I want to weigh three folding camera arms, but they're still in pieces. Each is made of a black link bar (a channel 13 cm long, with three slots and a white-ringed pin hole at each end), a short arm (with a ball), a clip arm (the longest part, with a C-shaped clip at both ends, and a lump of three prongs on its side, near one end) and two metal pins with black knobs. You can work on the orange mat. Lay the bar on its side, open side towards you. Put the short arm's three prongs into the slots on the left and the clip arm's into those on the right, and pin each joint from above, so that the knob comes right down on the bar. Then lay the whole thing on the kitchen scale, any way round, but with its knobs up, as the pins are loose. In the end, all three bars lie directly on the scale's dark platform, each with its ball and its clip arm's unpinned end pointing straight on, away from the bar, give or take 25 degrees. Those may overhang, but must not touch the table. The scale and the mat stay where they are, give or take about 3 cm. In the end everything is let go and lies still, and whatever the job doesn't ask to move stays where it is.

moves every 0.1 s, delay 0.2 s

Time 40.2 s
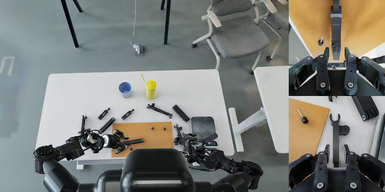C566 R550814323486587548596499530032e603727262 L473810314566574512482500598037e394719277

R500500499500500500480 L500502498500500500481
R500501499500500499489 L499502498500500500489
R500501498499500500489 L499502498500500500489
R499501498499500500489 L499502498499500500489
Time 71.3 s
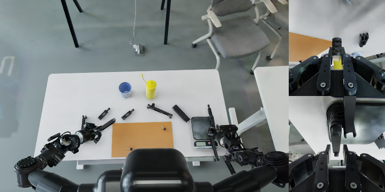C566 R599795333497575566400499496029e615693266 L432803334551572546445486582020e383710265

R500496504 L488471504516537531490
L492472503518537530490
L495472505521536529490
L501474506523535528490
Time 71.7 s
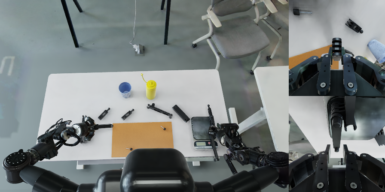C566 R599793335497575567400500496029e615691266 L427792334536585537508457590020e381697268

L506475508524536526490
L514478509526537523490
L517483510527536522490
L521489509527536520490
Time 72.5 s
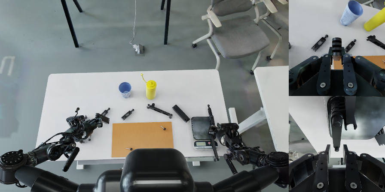C566 R599793335497575567400500496029e615691266 L435777342535565567593466485020e380691268

L531502512524537512490
L542509517514523507490
L552514522504507502490
L553516519501503499490
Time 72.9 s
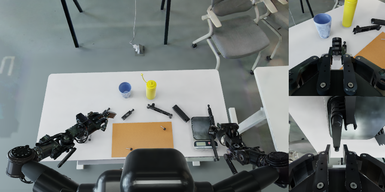C566 R599793335497575567400500496029e615691266 L447777347557551564575497434020e384697274

L545520515
L524522508
L512520500
L503512498
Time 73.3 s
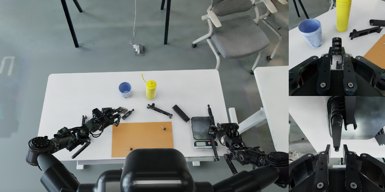C566 R599793335497575567400500496029e615691266 L463784355559550563573500431020e393706284

L504504498
L503500499
L502500499
L502500498
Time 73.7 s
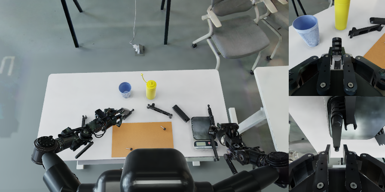C566 R599793335497575567400500496029e615691266 L465788355560550562573499431020e396710285

L502500498
L502500499
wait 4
L500501499
L500502499
L500503499
L501503499
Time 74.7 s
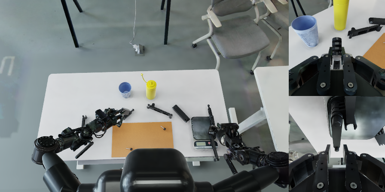C566 R599793335497575567400500496029e615691266 L465788355560550562572499431020e396710285

L501503499
L500503499
L499503500
L499503500
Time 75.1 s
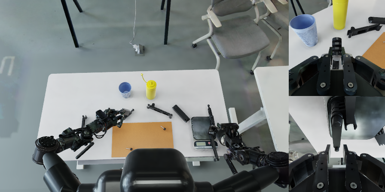C566 R599793335497575567400500496029e615691266 L466789354560550562572499431020e397711285

L500503500
L500503500
L500503500
L500503500
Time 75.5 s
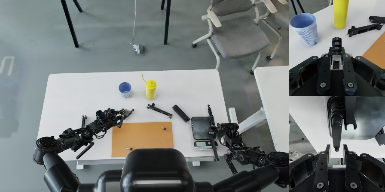C566 R599793335497575567400500496029e615691266 L465790354560550562572499431020e397711285

L500502499
L500500500
hold
hold
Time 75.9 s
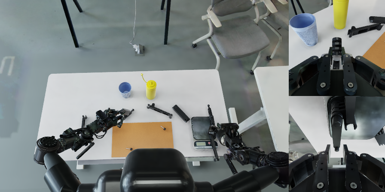C566 R599793335497575567400500496029e615691266 L466791355560550562572499431020e397712285

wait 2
L495500496
L489500492
L483501492
L481501493
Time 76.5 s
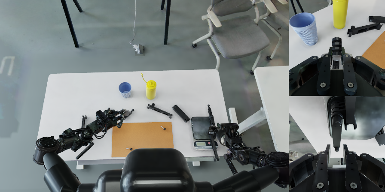C566 R599793335497575567400500496029e615691266 L465791353560550562572499431020e396711285

L481501494
L483501495
L490500498
L496501500
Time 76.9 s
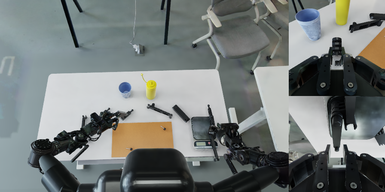C566 R599793335497575567400500496029e615691266 L458791351560550562572499431020e393710282

hold
hold
hold
hold
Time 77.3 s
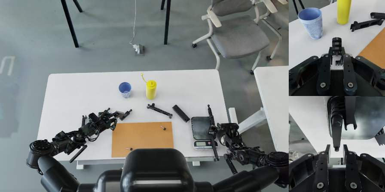C566 R599793335497575567400500496029e615691266 L456791351560550562572499431020e392709281

L500498499
L501495499
L505496499
L510497500
L509500499
L505502500
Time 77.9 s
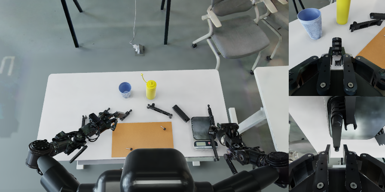C566 R599793335497575567400500496029e615691266 L457790350560550562572499431020e392709281

L501503501
L501502500
L496501497
L492501493
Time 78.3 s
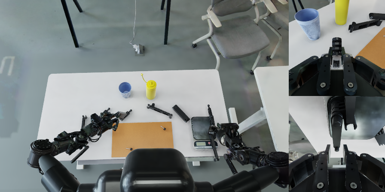C566 R599793335497575567400500496029e615691266 L459791350560550562572499431020e393710282

L487501494
L485501496e492501490
L483501498e492501489
L483500498
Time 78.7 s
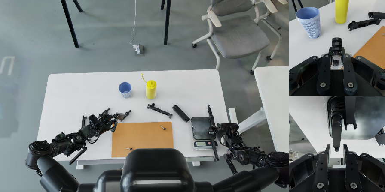C566 R599793335497575567400500496029e615691266 L456791348561550562572499430021e391709280

L484500498
L484500498
L484500499
L483500499
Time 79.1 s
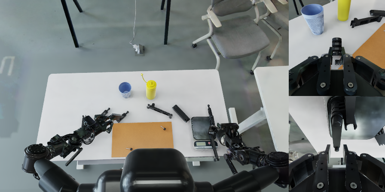C566 R599793335497575567400500496029e615691266 L450791347561550562572499430021e389709277

L484500498
L485500498
L490500499
L495500500e498503494
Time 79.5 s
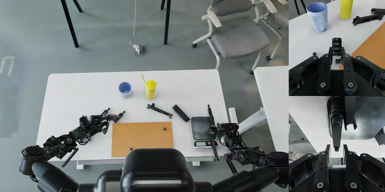C566 R599793335497575567400500496029e615691266 L445791346561550562572499430021e387708275

Le498503495
hold
hold
hold
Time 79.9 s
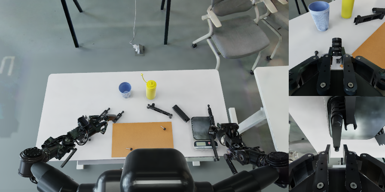C566 R599793335497575567400500496029e615691266 L443791346560550562572499431021e386709273

L502497499
L504494499
L511494498
L517495497
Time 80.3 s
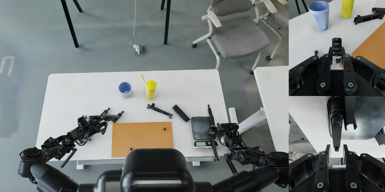C566 R599793335497575567400500496029e615691266 L443791345560550562572499431021e386708273

L520499495
L519501495
L512506497
L506511499
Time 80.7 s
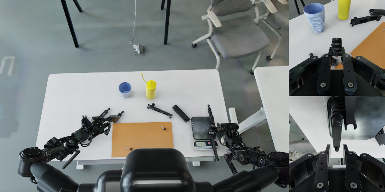C566 R599793335497575567400500496029e615691266 L449790344560550562572499431021e386708274

L495508502
L489502502e498504493
L485499504e496502492
L484500504
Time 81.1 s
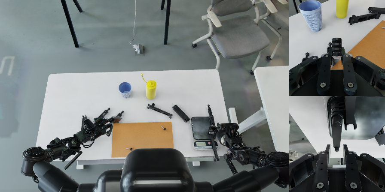C566 R599793335497575567400500496029e615691266 L451793343560550562572499431021e388710274

L490499503
L497498503
L500498502
L501498502
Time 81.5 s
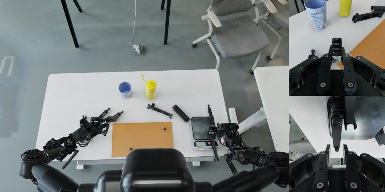C566 R599793335497575567400500496029e615691266 L445793344560551562572499431021e386711272

L501498502
L501498502
hold
hold
hold
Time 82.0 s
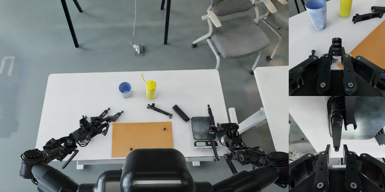C566 R599793335497575567400500496029e615691266 L445793344560550562572499431021e386710272

hold
L500497500
L499494500
L498492501
L498495502
L498497504
L497497505
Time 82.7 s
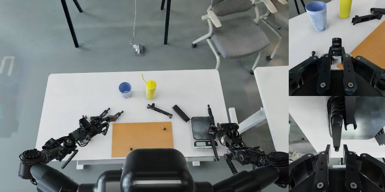C566 R599793335497575567400500496029e615691266 L445791344560550562572499431021e386709272

L496496507
L497498505
L496500505
L497502505
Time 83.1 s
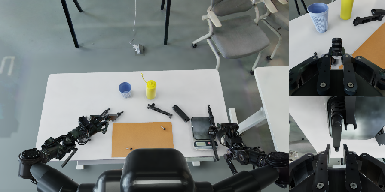C566 R599793335497575567400500496029e615691266 L444790346560550562572499431021e386709272

L497501506
L499501503
L500502502
L500503500e501506497
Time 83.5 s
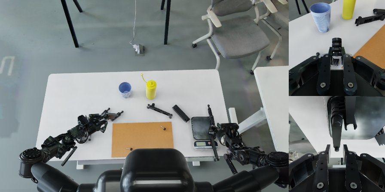C566 R599793335497575567400500496029e615691266 L443790348560550562572499431021e386709273

L500503500e500506496
L499504498
L500504499
L500503499
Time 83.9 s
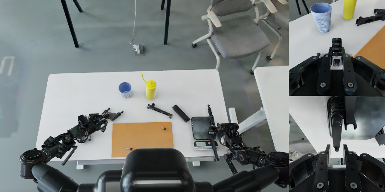C566 R599793335497575567400500496029e615691266 L443791348560550562572499431021e386711272

L500503499
L500500500
hold
hold
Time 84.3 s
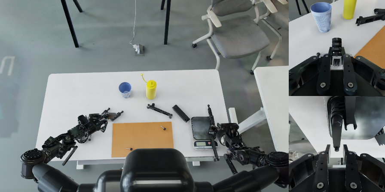C566 R599793335497575567400500496029e615691266 L443791348560550563572499431021e387711272

hold
hold
L494501495
L488501491
L483501487
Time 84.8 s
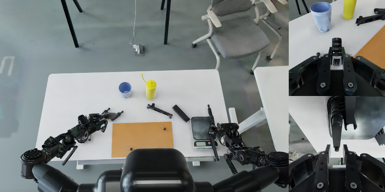C566 R599793335497575567400500496029e615691266 L443791348560550562572499431021e386711272

L482501486
L482502485
L482502485
L482502485
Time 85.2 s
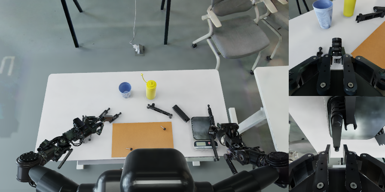C566 R599793335497575567400500496029e615691266 L437791344560550562572499431021e384709269

L482502485
L481502485e494500484
L481502484e494501483
L481502483
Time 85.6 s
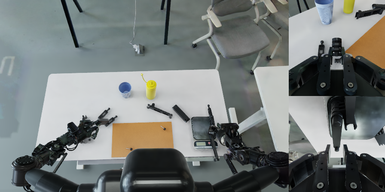C566 R599793335497575567400500496029e615691266 L430791338561550562572499430021e382708265

L483502483
L485501486
L486501487
L491501492
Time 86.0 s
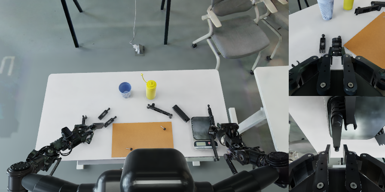C566 R599793335497575567400500496029e615691266 L425791332561550562572499431021e380707260

L496501496e499503494
Le500504495
L499501499
hold
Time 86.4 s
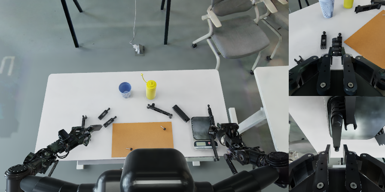C566 R599793335497575567400500496029e615691266 L421791329560550562572499431021e379706257

hold
hold
hold
R491499499500500502512 L500491500
R481497497500499504512 L500482499
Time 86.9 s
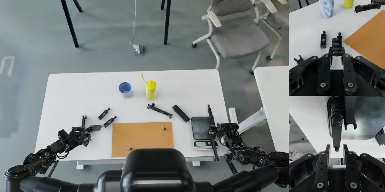C566 R599793335497575567400500496029e615691266 L421791329560550562572499431021e379706257

R463493495499498509508 L509474498491493494490
R451491492497498513500 L519470496480485489490
R442489490496498517500 L531479491472481484490
R439488489496497519500 L537490489468478482490
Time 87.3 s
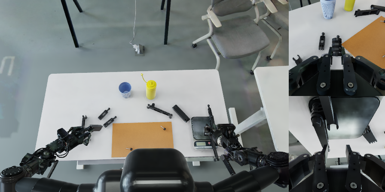C566 R588791333490575565401490495040e615691266 L424785328558553561577487438021e377700255

R438487488496497521500 L540501488465477481490
R438487487495498523500 L539506490465476480490
R438489486494499524500 L537510491465476479490
R438489485493500525500 L537512490464476479490
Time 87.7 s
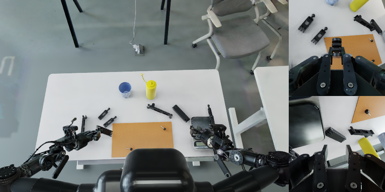C566 R564786329466572560408462494041e615691266 L437783324554566551582445485021e376695256

R438489485493501526500 L535514491464476479490
R438490486493501526500 L535515492464476479490
R439491487493502526500 L533517492464476480490
R439490488493503526500 L534518492465476479490
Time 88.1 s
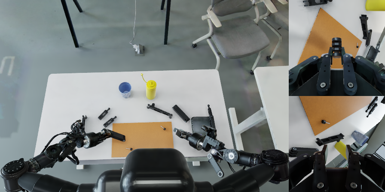C566 R541781324444562555425434498041e614696268 L450787320559572537559431541021e379701261

R438491489492504525500 L533522492465476479490
R437492490492505524500 L532526491464476480490
R436492491493505523500 L529528492469479483490
R435493492493505522500 L526528492473482485490
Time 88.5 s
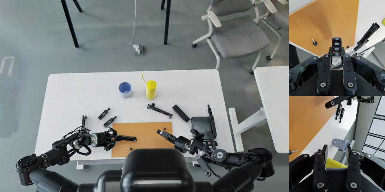C566 R513776320426541553458410511041e607711272 L464796317571567522510460591021e385714267

R443494495494505517500 L518524493480487489490
R450495496495504514500 L513519495487491492490
R463496498496503510500e474528493 L507514498494496495490
R474498498497502506500e481520493 L503512498498499498490e509504508
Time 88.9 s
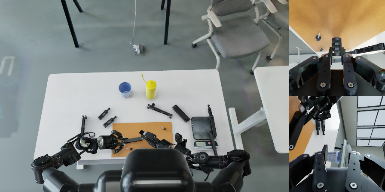C566 R489773318420524556485403521041e595728274 L472807315578559517482495598021e393725268

R488500498499501503500 L501509500e505500509
R496501499 L501506501
L502503502
L501504500
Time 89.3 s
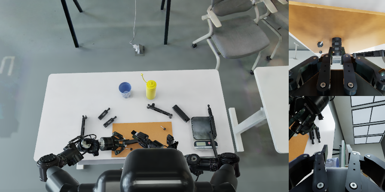C566 R480772317420519557493403524041e588735272 L473812314580558517480499598021e396728270

L500503499
L499502499
L499502499
L499502499
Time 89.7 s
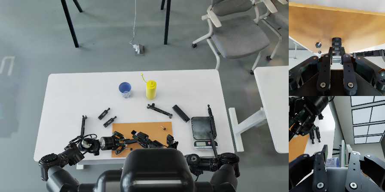C566 R480773317420519557493403524041e588735272 L474812315580557518480498598021e397729270

L499502499
L499502499
L499502499
L499502499
L499502499499500501514
L499502499499500501513
L499501498500500500510
L500500499
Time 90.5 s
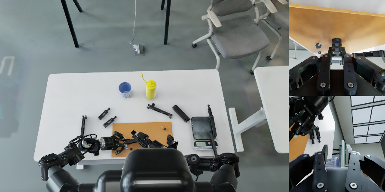C566 R480773317420519557494403524041e587736272 L473812315580558517479499598027e397729270

hold
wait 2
L492494498
L484489497
L470479502499494502507
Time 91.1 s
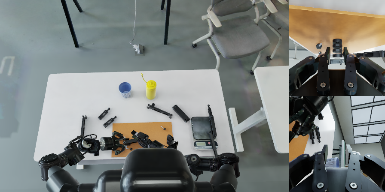C566 R480773317420519557494403524041e587736272 L473812314580558517480499598032e397729270

L461470508498488504507
L453472521497480506500
L449478531495474508500
L453490538495472509500e487478495
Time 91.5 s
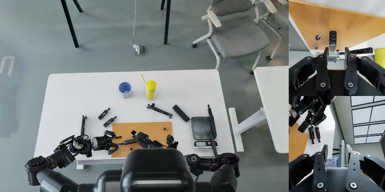C566 R480773317420519557494403524041e587736272 L461803316575561526467501594038e388720266

L459498542495471509500
L471508540496476507500
L481513537498482505500
L490515527498488503500
